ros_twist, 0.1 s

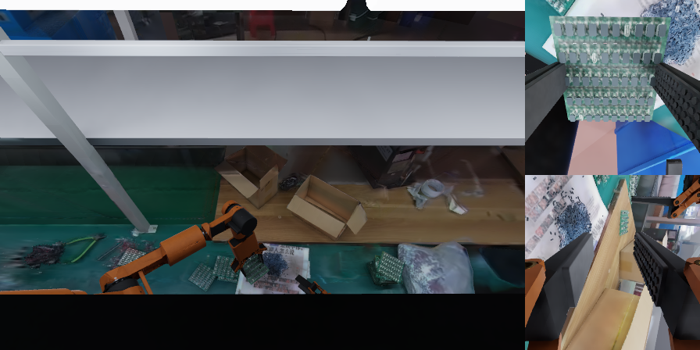R 285 -134 159, 66 63 -42, 29 30 91, 34. L 348 33 126, -19 -17 -97, 60 -80 2, 69. Base. Camera 56 1 1055, 61 0 -79, 0 -100 0

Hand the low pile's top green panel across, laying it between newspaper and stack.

right_twist: {linear: {x: -0.001, y: 0.057, z: -0.005}, angular: {x: 0.13, y: -0.07, z: -0.03}}
right_gripper: {position: 0.036}
left_twist: {linear: {x: -0.007, y: -0.022, z: -0.004}, angular: {x: 0.03, y: 0.04, z: 0.18}}
left_gripper: {position: 0.058}
cmd_vel: {linear: {x: 0.000, y: 0.000}, angular: {z: 0.00}}
